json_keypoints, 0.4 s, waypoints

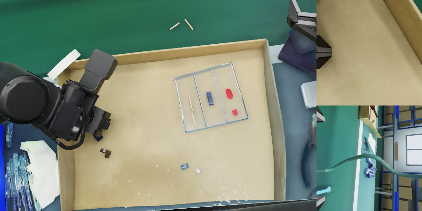R 464 -217 122, 95 16 -27, 17 -99 0, 107. L 273 257 17, 0 0 -100, -53 -85 0, 1. Camera 152 -16 854, 16 17 -97, -9 -98 -18
{"right": {"points": [350.6, -235.8, 154.7, 454.0, -154.2, 122.0, 474.9, -279.1, 121.7]}, "left": {"points": [272.6, 257.1, 136.8, 267.4, 247.9, 16.8, 278.7, 266.1, 16.9]}}

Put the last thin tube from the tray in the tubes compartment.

{"left": {"points": [272.3, 257.2, 148.7, 267.4, 248.9, 28.7, 278.0, 265.9, 28.8]}}
